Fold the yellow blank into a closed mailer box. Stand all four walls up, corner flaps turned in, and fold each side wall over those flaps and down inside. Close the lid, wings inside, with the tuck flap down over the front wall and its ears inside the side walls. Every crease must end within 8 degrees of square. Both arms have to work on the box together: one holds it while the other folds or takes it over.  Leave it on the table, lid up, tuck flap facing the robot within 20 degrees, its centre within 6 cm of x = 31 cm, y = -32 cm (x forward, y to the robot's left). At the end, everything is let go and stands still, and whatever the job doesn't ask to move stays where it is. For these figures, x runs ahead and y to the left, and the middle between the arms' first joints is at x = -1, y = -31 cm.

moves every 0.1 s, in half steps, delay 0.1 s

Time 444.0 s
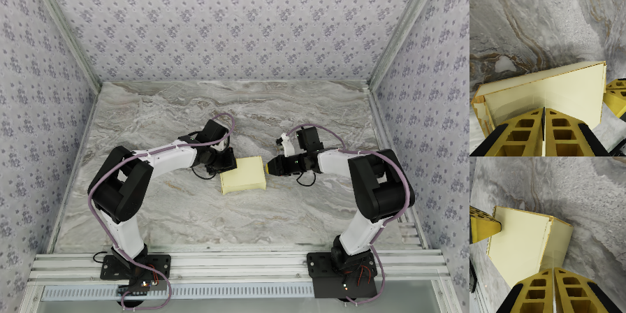C559 R529728373427566518568565535000 L501725374550584521586448502000

R517494492 L495522471492500509500
R517494492 L495522471492500509500
R517494492 L495522471492500509500
R515494493 L495522471492500509500
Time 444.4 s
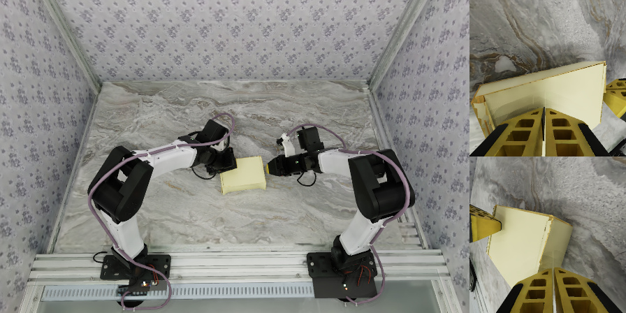C559 R529728373427566517567565535000 L501725374550584521586448502000

R513494494 L494522469492500509500
R508492497 L495522471492500509500
R502490499 L495522471492500509500
R500488503 L494522469492500509500
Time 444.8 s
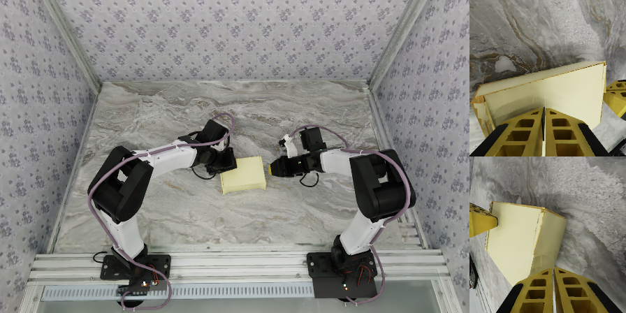C559 R531729371427567515568566533000 L501725374550584521586448502000

R498488504 L495522471492500509500
R499490506 L495522471492500509500
R499494506 L495522471492500509500
R499496506 L495522471492500509500
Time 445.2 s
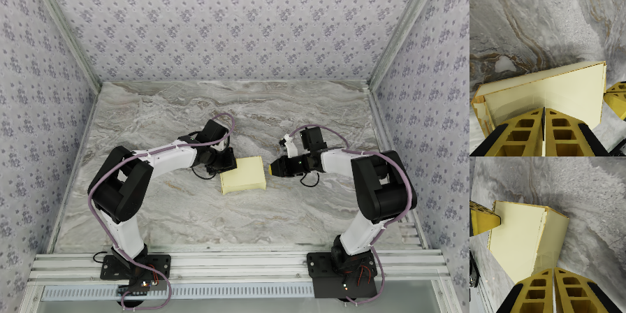C559 R531728371427567516567566534000 L501725374550584521586448502000

R499498506 L494522469492500509500
R500498503 L494522469492500509500
R500500503 L495522471492500509500
L495522471492500509500
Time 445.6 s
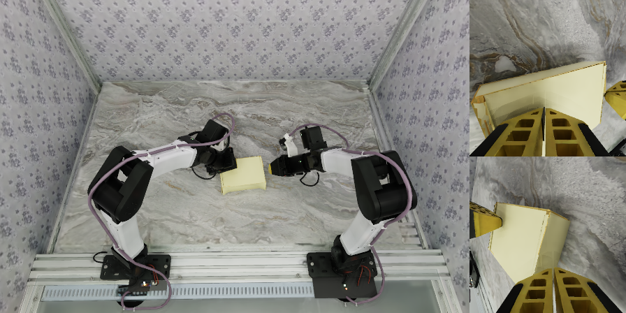C559 R531727372427566516567566534000 L501725374550584521586448502000

L495522471492500509500
R516502488509510493500 L495522471492500509500
R530504474519516482500 L495522471492500509500
R535510454527524473500 L495522471492500509500
R531518450531528468500 L494522469492500509500
R514524450531532465500 L494522469492500509500
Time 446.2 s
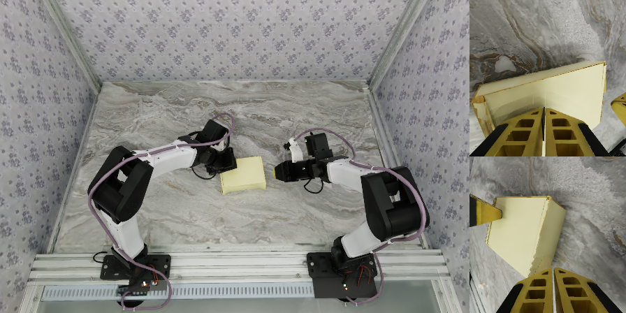C559 R534725366432569526573558536000 L501725374550584521586448502000

R505524458533534464500 L495522471492500509500
R496524470534540465500 L496520472481500515500
R492522481537544466500 L496520475471500521500
R487522493538548467500 L498518478464502526500
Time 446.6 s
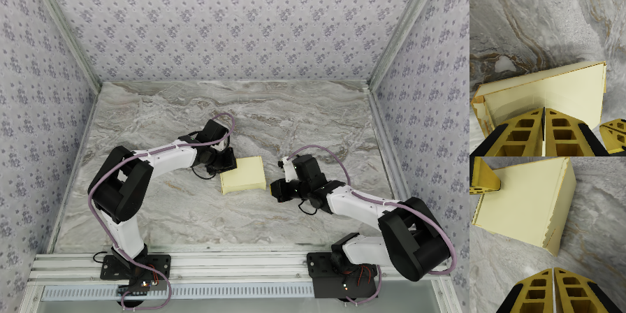C559 R531728354446574540583540539000 L501725374549585520586449503000

R484518502541552468500 L497520477458502528500
R482514516545554470500 L493518475457502529500
R481516525545556470500 L489518473455502530500
R474498541549554474500 L486516473457502529500
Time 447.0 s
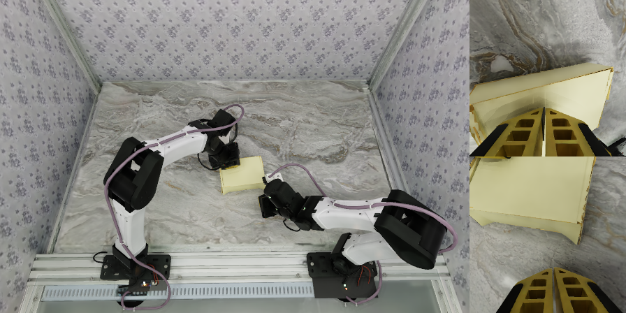C559 R524733348465576554592518535000 L503725375541591506591459510000

R469480548549548484500 L486516473461502525500
R478480543546542487500 L486514473465502523500
R494488538534534491500 L486514476468502520500
R506498533525526493500 L487514477469502519500
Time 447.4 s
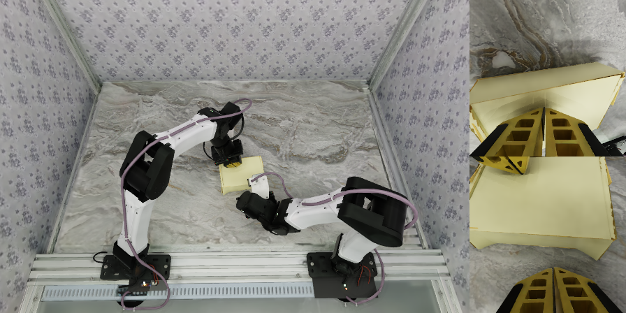C559 R516733352481569570597504522000 L503725376532594493594469514000

R514502530518520494500 L488514479472502517500
R511504527515514493500 L490512477474502516500
R507502522513512497500 L490514477479502512500
R509500524513512497500 L490514475479502509500
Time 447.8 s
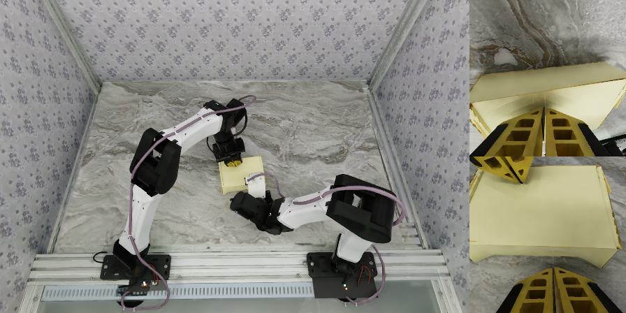C559 R515733354485567573598502518000 L504725376526595484596477516000

R510500528513510497500 L492516471478502507500
R508500529513510497500 L492516471479502506500
R508500527512510496500 L490516472482500506500
R506500521512508496500 L489516473485500507500
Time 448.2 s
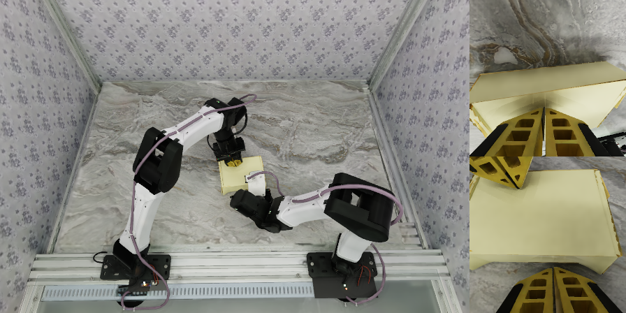C559 R515733356486566574599502516000 L504725376526595481596477517000

R506502518512508496500 L489516473485500507500
R510504515512508496500 L489516473485500507500
R511504514511508494500 L489516473485500507500
R511502514511508494500 L489516473485500507500
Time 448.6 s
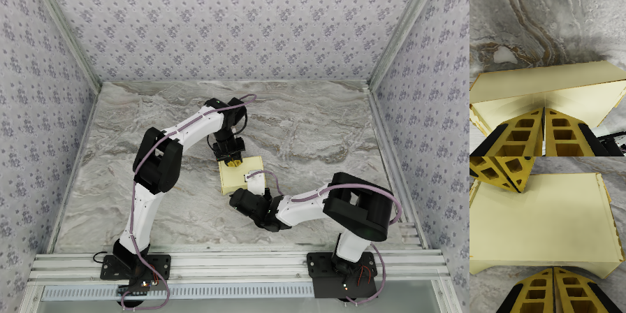C559 R514733357486565574599502516000 L504725376526595481596477517000

R511500514509508495500 L489516473485500507500
R509496511509506498500 L489516473485500507500
R505494509507504499500 L490516475485500507500
R505494506507504499500 L489516473485500507500
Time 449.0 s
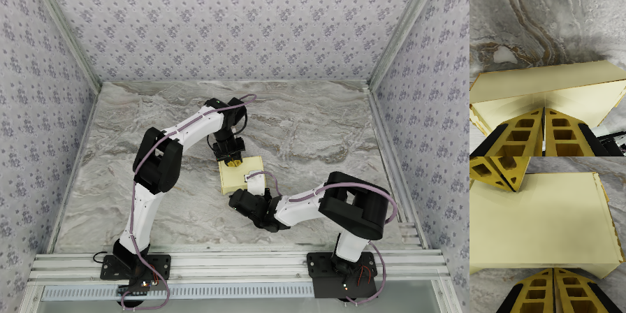C559 R515734357488564576599500515000 L504725376526595481596477517000

R505496506 L489516473485500507500
R504496505 L489516473486502508500
R502498503 L489516473486502508500
L489516473486502508500
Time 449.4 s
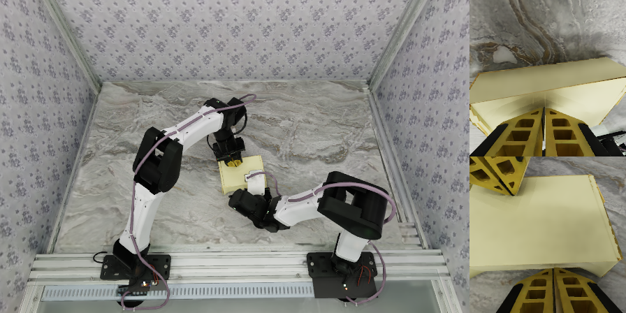C559 R516733358489563577599500514000 L504725376527594480596476517000

L490516475486500508500
R504490486 L492500481486496508500
R506482469 L496484488486494508500
R513476462498500501514 L490466487492492506500
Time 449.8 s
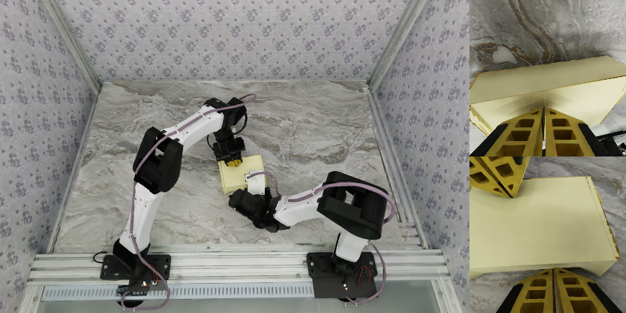C559 R516733359491561579599499512000 L504725376526594479596477517000

R522474457493498501509 L483450485501492502500
R535480454488496497514 L472438474516494495514
R545492451485496491507 L459426464529494492510
R549500446483494488514 L456416464544496488517
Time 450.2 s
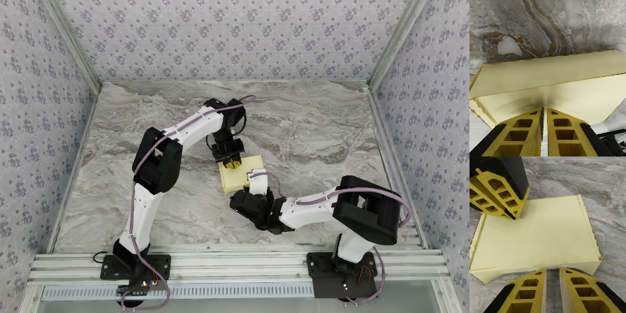C559 R517725356488558581599504511016 L499724369525594477596479518011

R549502446482494486509 L465410485560496483508
R550500447482494486514 L472412497568496479516
R550500447482494486510 L475418497571498480511
R550504447482494486514 L476428496571498480516
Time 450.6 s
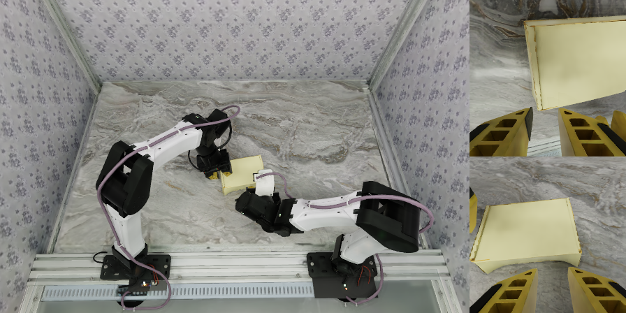C559 R520721353488559580599504512031 L491718361529595492595472514027

R552506446480494485509 L476432496571498480510
R550508447480494485514 L478432502568496479515
R547510450480494485510 L483432508562496479510
R544514452482494486505 L490436513556496481506
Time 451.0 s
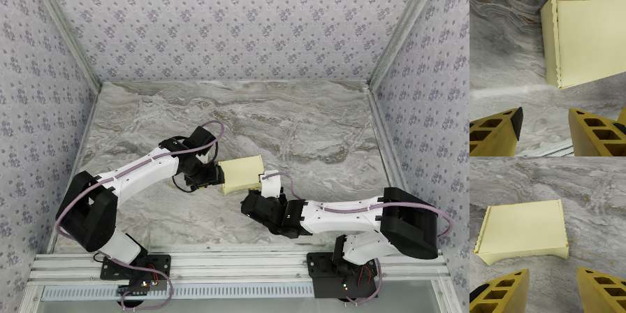C559 R524716350488560579599504512050 L484715353535593515593464505049

R539520459482494486500 L500442523546496484500
R536520461483494488509 L502444522542496485511
R534522463483494488509 L502446522540496486510
R531522462483494488505 L497446515538496487505
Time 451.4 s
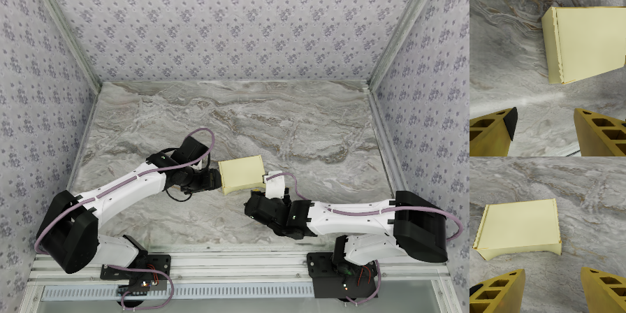C559 R527715348488561579599504512059 L481715351537589525592461501059

R529522462483494488500 L500442516537498486500
R529520462483494488500 L500444516537498486500
R529518462483494491500 L498446514537498486500
R528516465484494492500 L498446514536498487500
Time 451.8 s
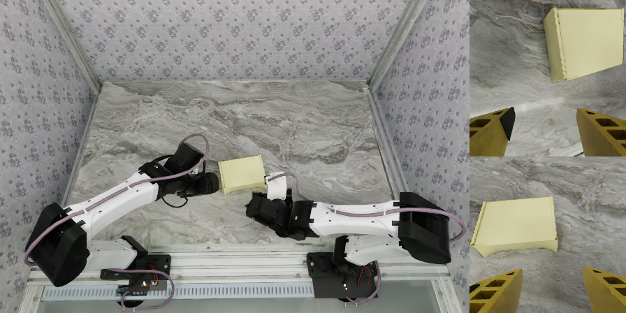C559 R528715347489562578599502512059 L480714349539587530592460498059

R525516467484494492500 L503446520533498487500
R521522468484492490500 L507446525530496489500
R521526468484492490500 L510450525527496489500
R519524469484492490500 L510450525525496490500
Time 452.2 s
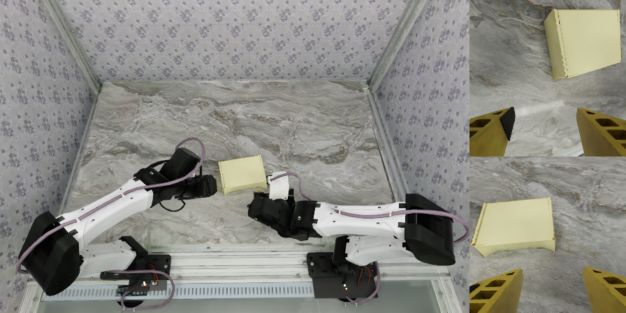C559 R529714347489562578599503512059 L479714349539585534591459496059

R519524469484492490500 L510450525524496489500
R517524474485494491500 L509450524524496489500
R517524479488496492500 L509454521521498488500
R513518484491498492500 L507468515515498493500
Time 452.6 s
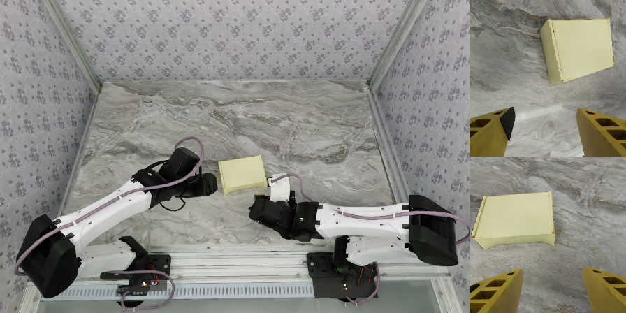C559 R530715344488565575599502514059 L479710350541582539590457494059

R508510491493500495500 L505486509508498497500
R503502498 L502496503
hold
R497496502
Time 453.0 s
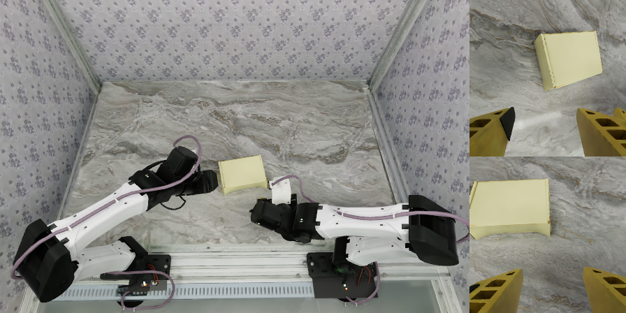C559 R531717342490568573599499515059 L480708352543579544589456493059

R495494504
R495494504
R495494504
R495494504
R497494502
R497494502
R497496502
R497496502
R497496502
R497496502
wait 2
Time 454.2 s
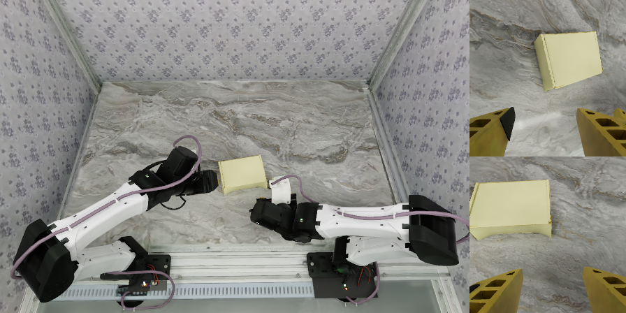C559 R531717342489568573599500514059 L480707352543579544589456493059

hold
hold
hold
hold
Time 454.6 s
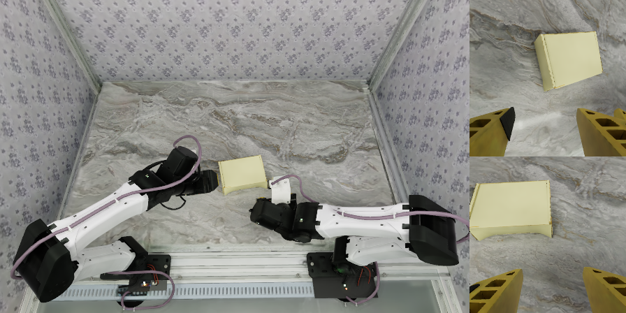C559 R531717343489568573599500514059 L480707352543579544589456493059

hold
hold
hold
hold
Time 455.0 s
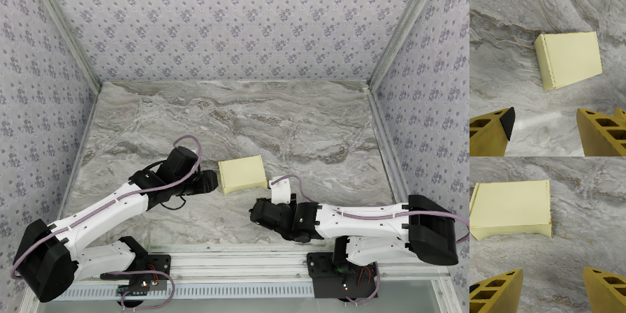C559 R531717343489568573599500514059 L480707352543579544589456493059

hold
hold
hold
hold
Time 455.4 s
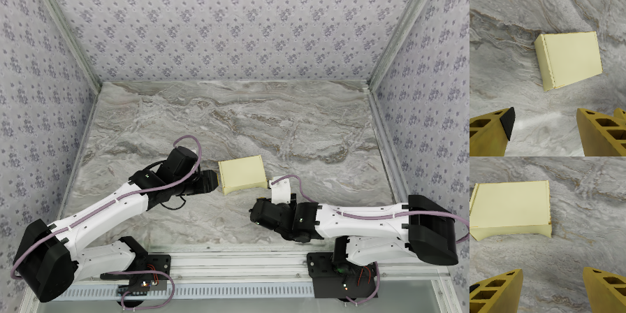C559 R531717343490568573599500514059 L480707352543579544589456493059

done
